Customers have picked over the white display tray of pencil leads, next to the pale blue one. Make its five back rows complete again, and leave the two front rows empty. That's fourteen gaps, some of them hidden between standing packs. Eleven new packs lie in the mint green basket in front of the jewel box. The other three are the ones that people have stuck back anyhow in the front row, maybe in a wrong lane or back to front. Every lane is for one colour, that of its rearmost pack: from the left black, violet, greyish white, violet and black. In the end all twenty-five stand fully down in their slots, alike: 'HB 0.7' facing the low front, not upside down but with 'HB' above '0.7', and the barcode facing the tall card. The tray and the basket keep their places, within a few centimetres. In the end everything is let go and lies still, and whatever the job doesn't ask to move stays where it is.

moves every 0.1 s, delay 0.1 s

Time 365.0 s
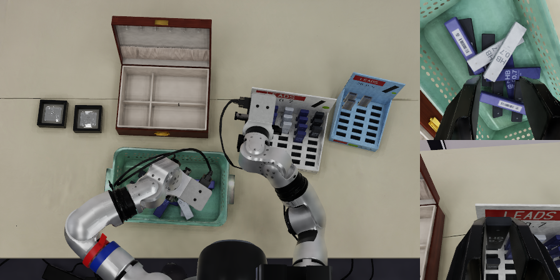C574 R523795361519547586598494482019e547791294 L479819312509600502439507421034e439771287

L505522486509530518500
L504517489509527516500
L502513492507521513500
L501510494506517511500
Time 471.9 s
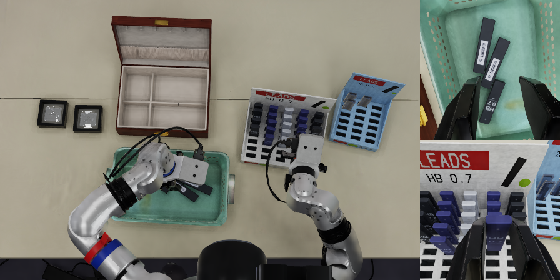C574 R547809343519545587598495482019e567804272 L481819319521598494472500404034e442771290

R500521503 L509529510505511523500
R500510502 L506524509505509519500
R499504502 L504519509505507516500e527497513
L499510508504504510500e516495507
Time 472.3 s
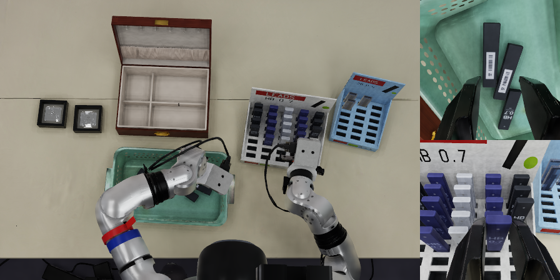C574 R548814344519544588598494481019e567807269 L486827321498600498459498409034e453773296

L497504504502501505500
R498499500 L497502501
R498499500
L499500502
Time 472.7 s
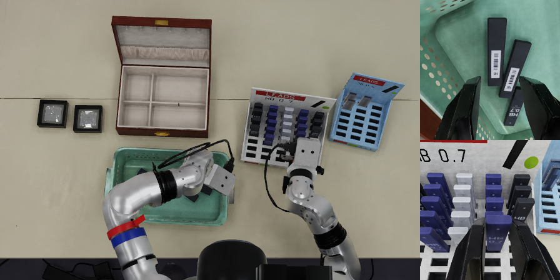C574 R548815344519544588598494481019e567807269 L486828322494600500458497409034e456772298

hold
hold
hold
hold
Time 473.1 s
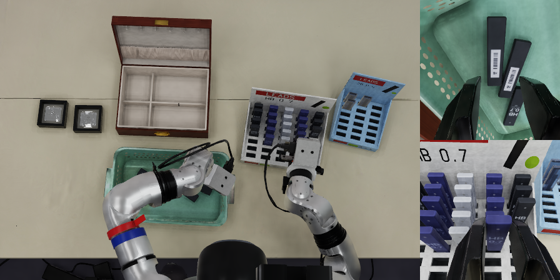C574 R548815344519544588598494482019e567807269 L486828322494600500458497409034e456772298

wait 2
L501503500500500500494
R500500500 L502506499500500499494
R500501500 L503508499
R500502500 L502509498
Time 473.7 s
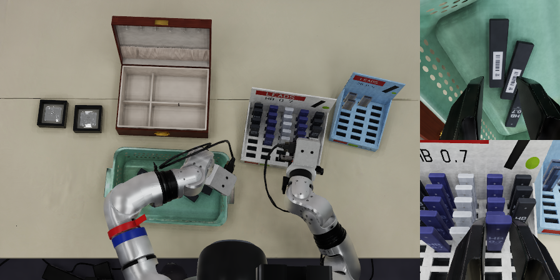C574 R547814344519543588598494482019e567807269 L487830322494600500458498409029e456773298

R500502500 L503508498500500499500
R501503500 L501506499
R501503499 L501506499
R501504499 L502507499501500499500
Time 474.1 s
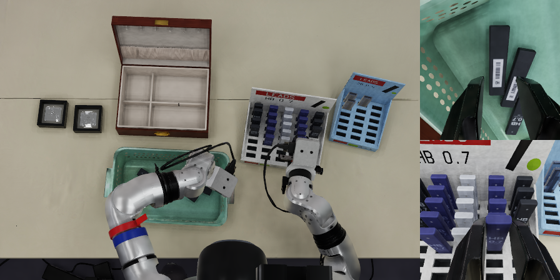C574 R547814344519543589598494482019e567807269 L488832321495600500458498409029e457774298

R501505499 L502509499501500498500
R501505500 L502509499
R502505500 L504508498
R502505499 L504506499
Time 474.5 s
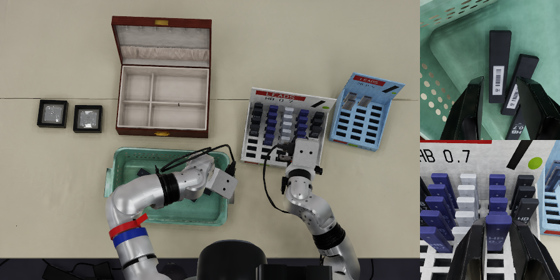C574 R547815344518542589598495482019e566807269 L488835321497600501458500409029e457776298

R502505499 L502507500500501499500
R502506499 L501508500
R502506500 L501509500
R502506500 L501509499
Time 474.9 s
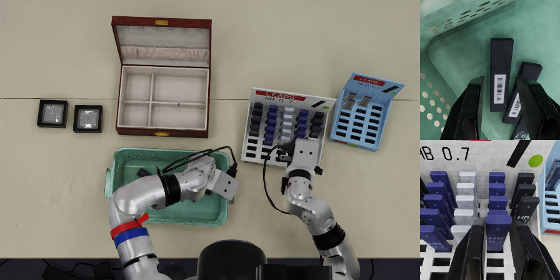C574 R547816344518543589598494482019e566807268 L489837321498600501458500409029e457778298

R502508500 L500508499
R501510500 L499508499
R502510500 L499506500
R502510500 L499505500
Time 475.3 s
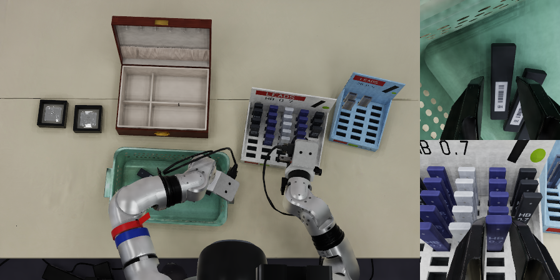C574 R547818344518543589598495482019e566808268 L489839321498600501458500409029e458779298

R502510500498501501490 L500504499
R502511500 L500504499
R502509500 L500504499
R502506499 L499503499
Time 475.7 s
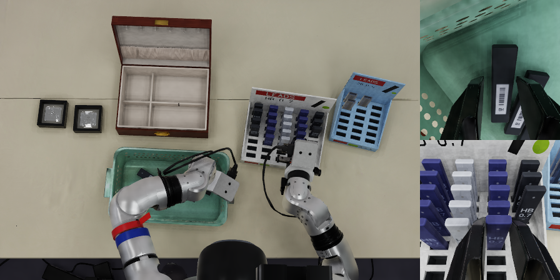C574 R547820345518544588598495482019e566808268 L489840321498600501458500409029e458780298

R501504499 L499502499
R501504499 L499502499
R501503499 L499502499
R501503499
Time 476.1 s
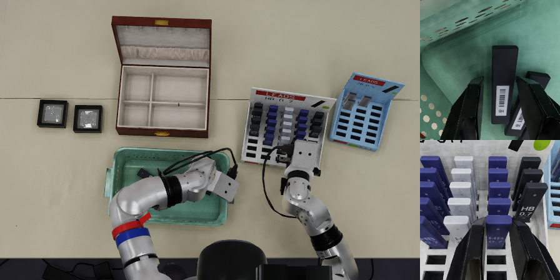C574 R547821345519544588598495482019e566809267 L489840321498600501458500409029e458780298

R501502499
R501502500
hold
hold
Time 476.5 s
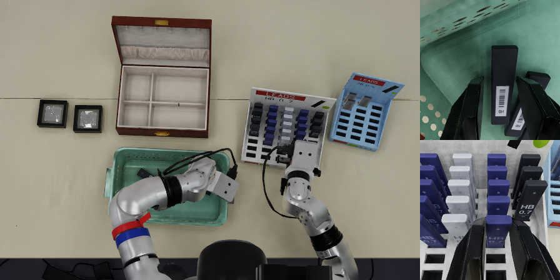C574 R548821344519544588598495481019e566809267 L489840321498600501458500409029e458780298

hold
hold
R500500500500500500514 L500500499500499499480
R500500500500500500509 L500500499500500499480
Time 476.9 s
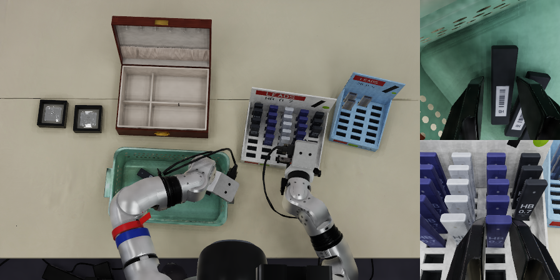C574 R547821344519544588598495481022e566809267 L489840321498600502458501409019e458780298

R500500500500500500505 L500500499500500500490
L500500499500500500490
L500500499500500500490
hold
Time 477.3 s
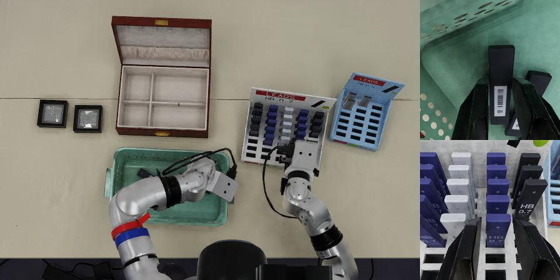C574 R547821344519544588598495481028e566809267 L489840321498600502458501409019e457780297

hold
hold
R500495498 L500489500
R499489495 L500478500
R498481492 L504464501505506497490
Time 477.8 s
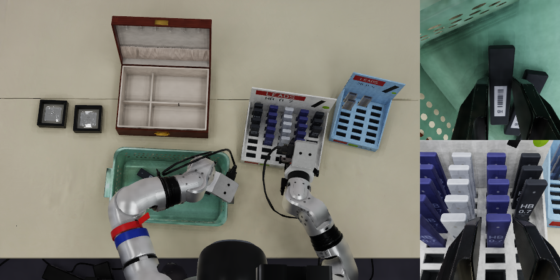C574 R547821344519545587598495482028e566808267 L488838320498600502457501410019e456778297

R499476491501498501500 L508456502510512493490
R497476488502492503510 L512458500517520489490
R496478485502488506510 L517462500522527486490
R494481481502484508506 L520464501526531485490
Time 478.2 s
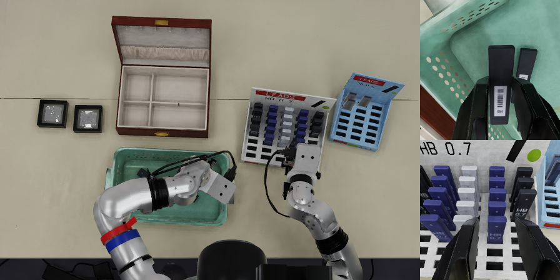C574 R547814339512544589599497488037e569806265 L490824321510598517443520420019e449771294

R491481480502481509500 L522464502526532485490
R491480480503480510500 L522465499526533485490
R490479480503480510500 L522467497525533486490
R491479480503481510500 L523470493525534487490
